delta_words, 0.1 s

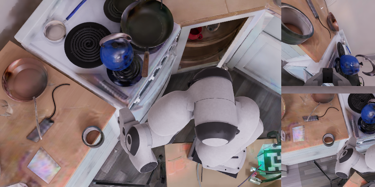R -86 1455 255, -41 56 72, 0 -79 62, 0. Camera 1569, 0 97 25, 100 0 0

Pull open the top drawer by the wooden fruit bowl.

R left 8 down 50 near 3 tipaway 6 ccw 9 tipleft 1
